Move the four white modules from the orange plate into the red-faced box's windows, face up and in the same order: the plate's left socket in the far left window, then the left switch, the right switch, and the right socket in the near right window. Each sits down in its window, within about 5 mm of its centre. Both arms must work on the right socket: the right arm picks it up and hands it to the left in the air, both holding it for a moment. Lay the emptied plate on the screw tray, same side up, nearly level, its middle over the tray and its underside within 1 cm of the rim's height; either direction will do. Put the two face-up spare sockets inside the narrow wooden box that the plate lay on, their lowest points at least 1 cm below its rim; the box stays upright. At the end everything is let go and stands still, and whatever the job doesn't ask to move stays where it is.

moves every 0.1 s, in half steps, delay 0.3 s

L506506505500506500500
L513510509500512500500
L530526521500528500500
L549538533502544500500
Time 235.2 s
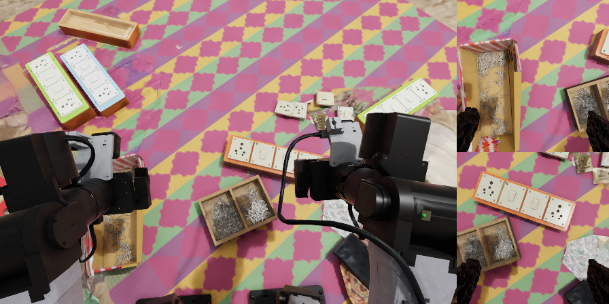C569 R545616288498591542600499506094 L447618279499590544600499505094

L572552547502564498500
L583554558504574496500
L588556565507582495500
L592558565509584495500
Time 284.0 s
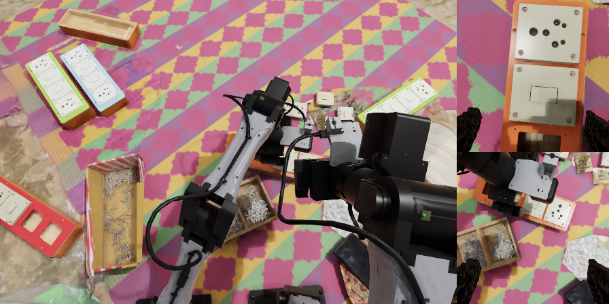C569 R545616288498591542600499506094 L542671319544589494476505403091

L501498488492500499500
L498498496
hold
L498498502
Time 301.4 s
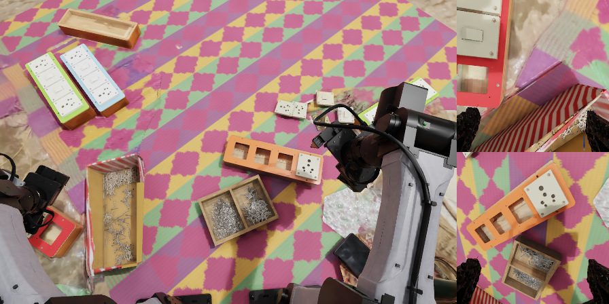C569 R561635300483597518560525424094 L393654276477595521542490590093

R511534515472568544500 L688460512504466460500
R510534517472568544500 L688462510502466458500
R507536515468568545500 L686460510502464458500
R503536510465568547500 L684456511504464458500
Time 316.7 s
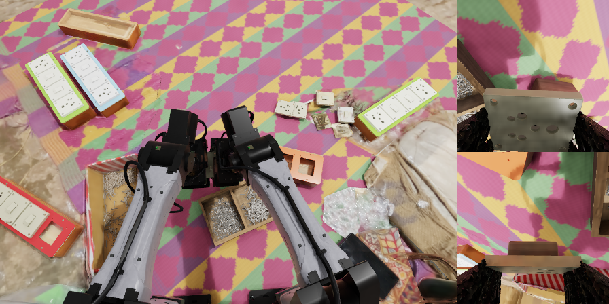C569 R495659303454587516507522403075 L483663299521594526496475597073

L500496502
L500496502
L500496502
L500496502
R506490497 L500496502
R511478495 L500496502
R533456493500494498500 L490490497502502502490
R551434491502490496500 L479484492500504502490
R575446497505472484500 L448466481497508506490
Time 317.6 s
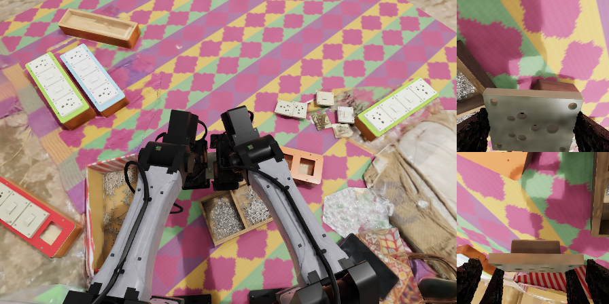C569 R495658303454587516507522403092 L483664299521594525496475597073

R587468496506454474500 L418448470497512506490
R591498499507438465500 L390430455495518508490
R596526503504432458500 L375420442495524508490
R600546505500428454500 L368430429495530510490
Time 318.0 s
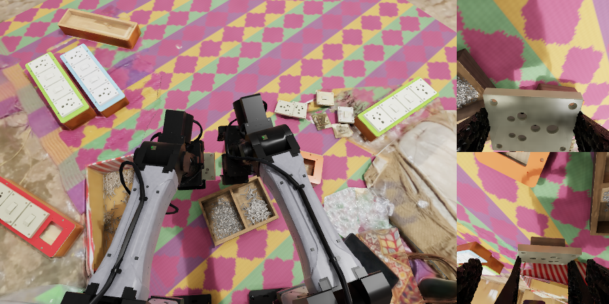C569 R502649306456588518511526404092 L479663298520595523498477597073

R604546508503426452500 L369444419493534509490
R603538512505426452500 L371464415491538507490
R605532514507426452500 L373472418491538507490
R601538516505426452500 L373478424491538507490
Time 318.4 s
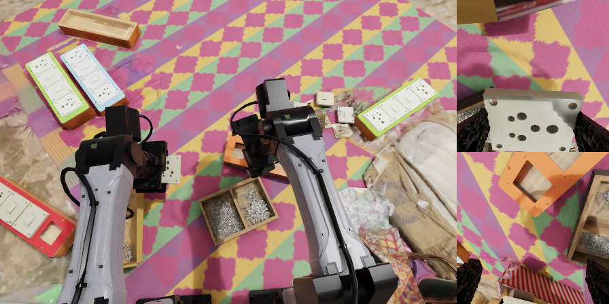C569 R515648310467593514541528413092 L455656293516597520503480598073

R597546515505426450500 L372486428489540507490
R577556509503428452500 L368496431485540507490
R563564510504432456500 L366500429483538508490
R546572504502442462500 L364500427483538510490
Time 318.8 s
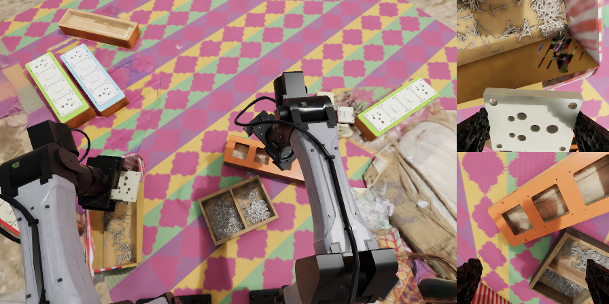C569 R527649315483598513571521433092 L431652282512598516515483597073

R536572505503452466500 L365498425483538510490
R525556510506462474500 L363504425483536510490
R519544512508468479500 L363512425483536508490
R513528511508476483500 L376524428481534508490
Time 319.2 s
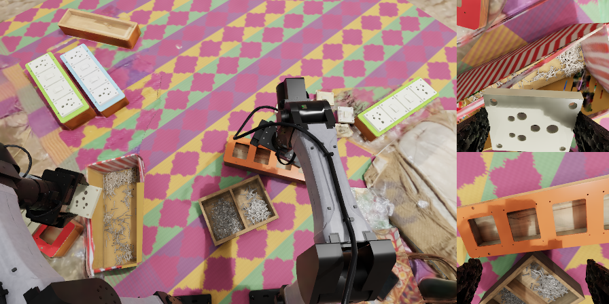C569 R533656315497599511590507457092 L407652273510599510528487595073

R507520509507482487500 L390534433481532506490
R505512507505486490500 L427548449484526502490
R504510502503488492500 L453558463488520501490
R504508500503490494500 L476554480492514501490
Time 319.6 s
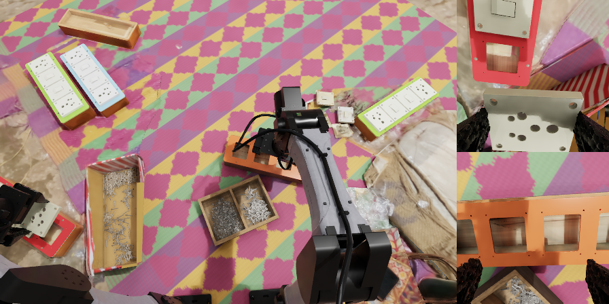C569 R535663316504599513595500469092 L380655262504600504542495591073

R504508498501492494500 L487554489494508501490
R504508496501494494500 L491544491
R504508496501494494500 L491534491
R502508496500494496500 L491520493
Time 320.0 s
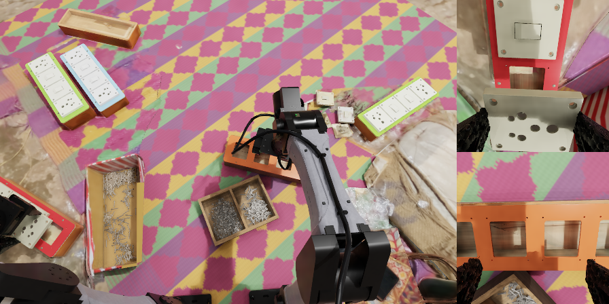C569 R535663317505599515596500471092 L376663259504600500549498587073

L491512491
L495508489
R500494500 L497508490
R500496500 L499508488
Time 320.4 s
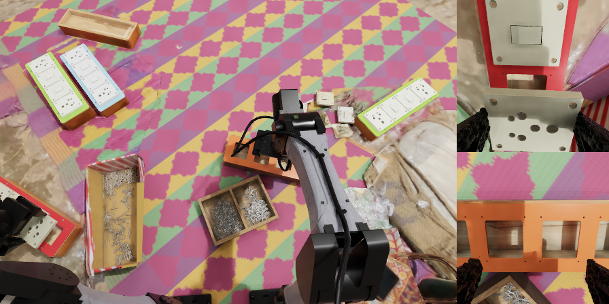C569 R535664316506599514596498474092 L375666259504600500550498587073

L499508488
L499508488
L499506492
L499504494
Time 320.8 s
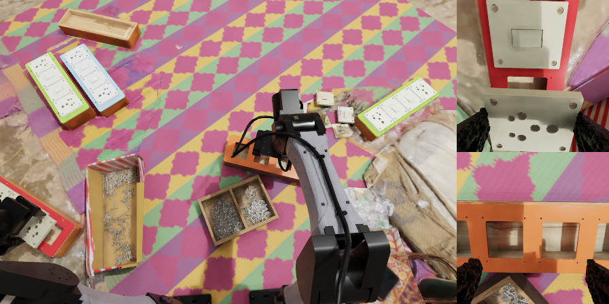C569 R535664317507599515597498474092 L375666259503600500550498587073

hold
hold
hold
hold
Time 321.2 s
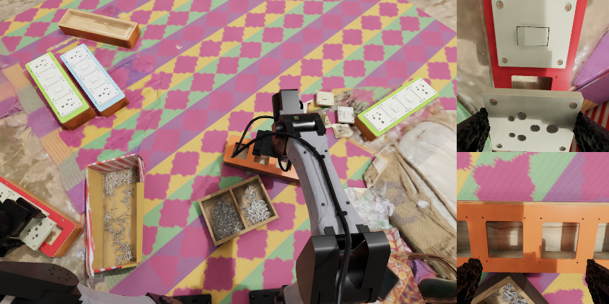C569 R535664317507599515597498474092 L374667258503600498550500587073

L502506500
L502512498
L502512498
L500510498
L498508500
L498506500
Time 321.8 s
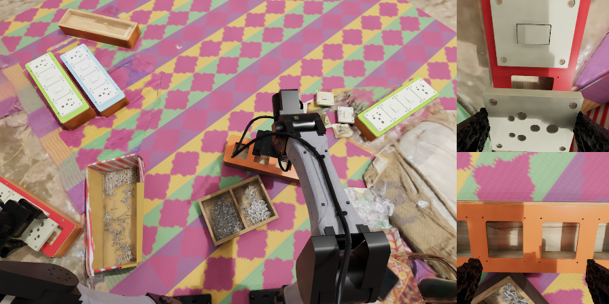C569 R535664317507599515597498474092 L375669257504600498550500587073

L498504500
L496504502504498504490
L498502502
L498502502504498504490
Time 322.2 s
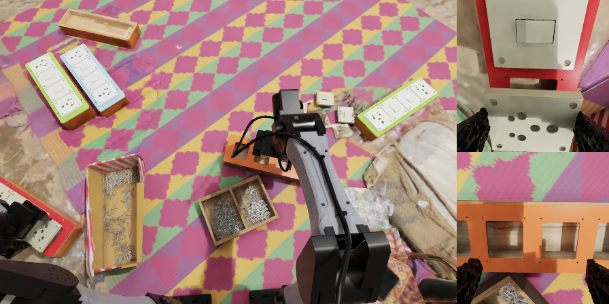C569 R535664317507599515597498474092 L375671257505600497550500587073

L496500504503500506490
L496496504503500506490
L496490504503500506490
L496486504503500506490
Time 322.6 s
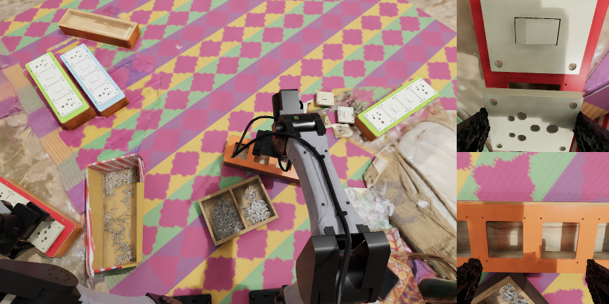C569 R535664317507599515597498474092 L376675257505600497550500587073

L500500500500500500490
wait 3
L500488500
L500478500502500502490
L500456504504498504490
L501436508503498506490
L499448506503498506490
L496466504503498506490
L502482500
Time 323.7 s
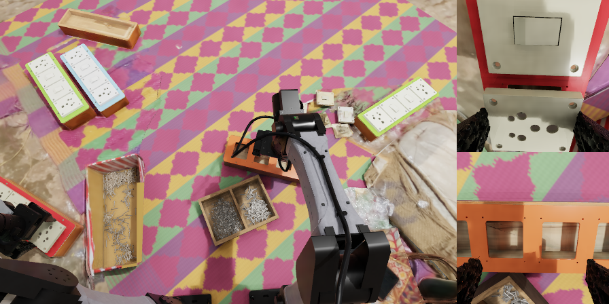C569 R535664317507599515597498474092 L376675257505600497550500587073

L502486500
L502488500
L502486500
L500482502504498504490
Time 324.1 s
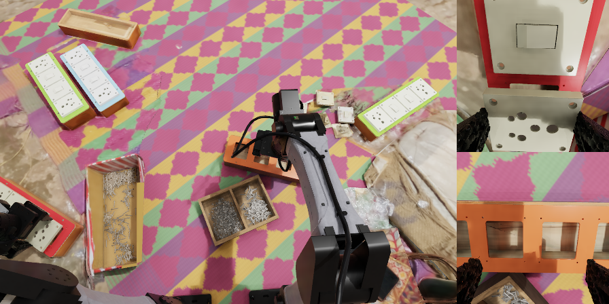C569 R535664317507599515597498474092 L375673257504600498550500587073

L500480502503498506490
L500480502503498506490
L500480502504498504490
L498476502503498506490
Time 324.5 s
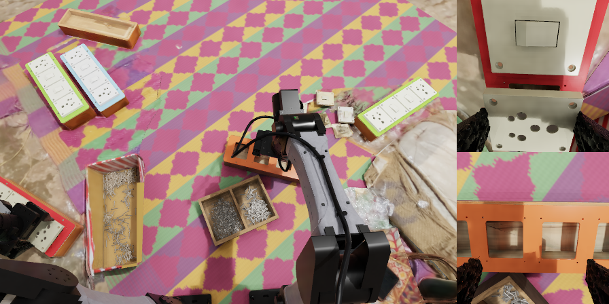C569 R535664317507599515597498474092 L375674257505600497550500587073

L498476502503498506490
L498478502504498504490
L498488502
hold
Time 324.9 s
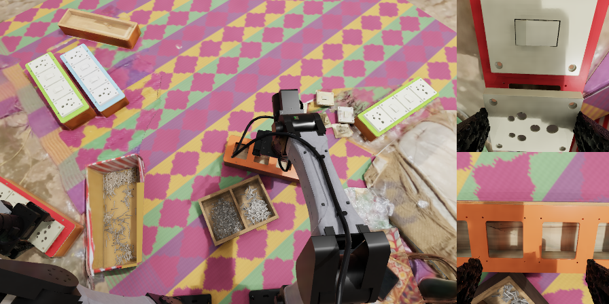C569 R535664317507599515597498474092 L375673257504600498550500587073

hold
hold
L500508502
L500514502
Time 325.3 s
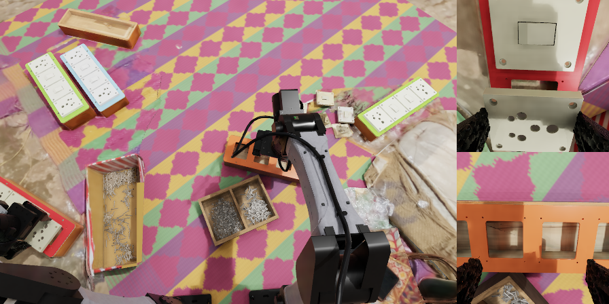C569 R535664317507599515597498474092 L375671257502600499549500587073

L500516502
L500516502
L500516502
L502516500
L502516500
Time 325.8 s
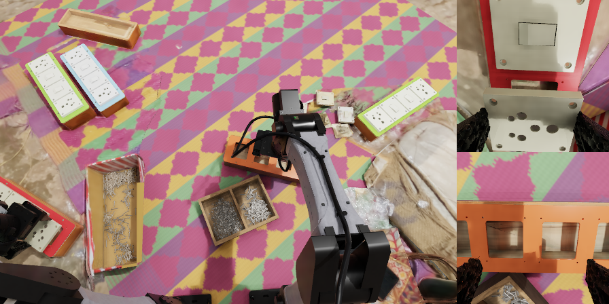C569 R535664317507599515597498474092 L375671257502600499549500587073

L504516500
L502512500
L502516500
L502520500
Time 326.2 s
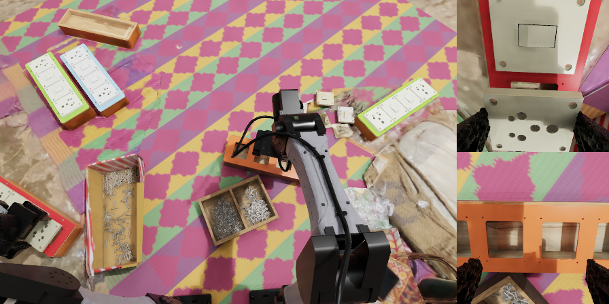C569 R535664317507599515597498474092 L375672257502600499549500587073

L502518500
L500518500
L498518502
L500518500
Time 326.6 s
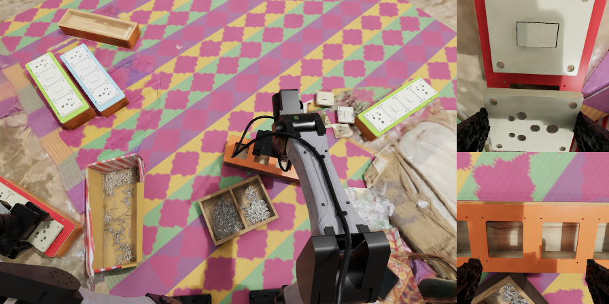C569 R535664317507599515597498474092 L375674257502600499549500587073

L500520500
L500522500
L500520500
L498520500
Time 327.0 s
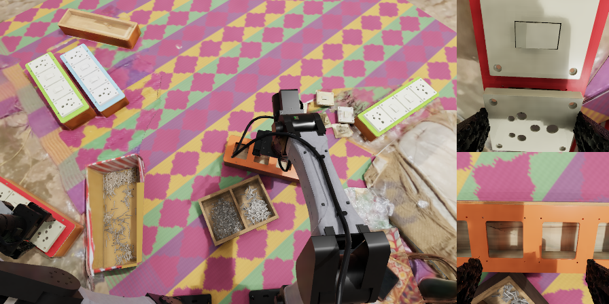C569 R535664317507599515597498474092 L375676257502600499549500587073

L498522500
L500522500
L500518500
L500514500
